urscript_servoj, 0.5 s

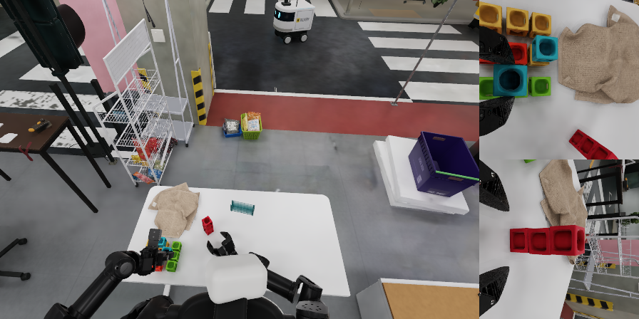R joints -31 -19 73 -88 -39 8 -22, 470 150 45, 70 61 -37, 66 -75 0, 76. L joints 46 63 38 -135 106 53 44, 331 367 129, 49 -2 -87, -3 -100 0, 44. Camera -74 -26 1335, 66 4 -75, 8 -100 1
servoj([-0.5403, -0.3362, 1.2825, -1.5299, -0.6855, 0.1377, -0.3885]) # right
rq_move(42) # right
servoj([0.8026, 1.0987, 0.6699, -2.3481, 1.8428, 0.9289, 0.7757]) # left
rq_move(133) # left

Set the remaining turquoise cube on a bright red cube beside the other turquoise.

servoj([-0.5690, -0.3005, 1.2810, -1.4414, -0.6867, 0.1126, -0.3240]) # right
rq_move(39) # right
servoj([0.7941, 1.0852, 0.6061, -2.1593, 1.5531, 0.8948, 0.4760]) # left
rq_move(157) # left
